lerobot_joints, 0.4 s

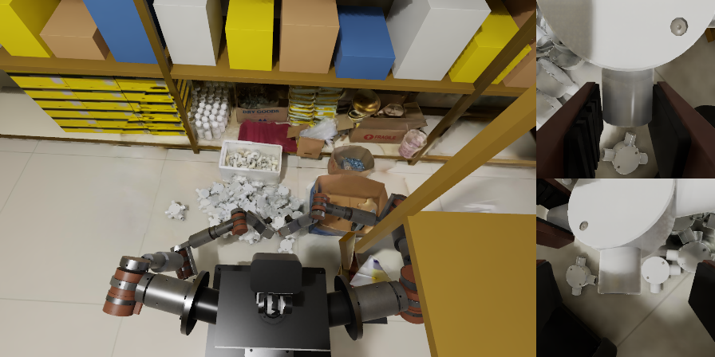R joints -40 68 22 -101 53 75 46, 341 -77 290, 9 38 -92, 58 -77 -26, 72. L joints -104 -95 145 -103 -18 84 -27, 339 5 259, 3 -50 -87, -71 -62 33, 24. Camera -89 23 1607, 47 0 -88, 3 -100 2
{"right_j1.pos": -39.8, "right_j2.pos": 68.1, "right_j3.pos": 22.2, "right_j4.pos": -100.6, "right_j5.pos": 53.0, "right_j6.pos": 75.4, "right_j7.pos": 45.6, "right_grip.pos": 100, "left_j1.pos": -103.9, "left_j2.pos": -94.6, "left_j3.pos": 144.7, "left_j4.pos": -103.2, "left_j5.pos": -18.1, "left_j6.pos": 84.1, "left_j7.pos": -27.4, "left_grip.pos": 33}

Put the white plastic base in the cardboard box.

{"right_j1.pos": -39.8, "right_j2.pos": 68.1, "right_j3.pos": 22.2, "right_j4.pos": -100.6, "right_j5.pos": 53.0, "right_j6.pos": 75.4, "right_j7.pos": 45.6, "right_grip.pos": 100, "left_j1.pos": -104.4, "left_j2.pos": -94.5, "left_j3.pos": 144.3, "left_j4.pos": -103.5, "left_j5.pos": -19.0, "left_j6.pos": 84.3, "left_j7.pos": -27.1, "left_grip.pos": 0}
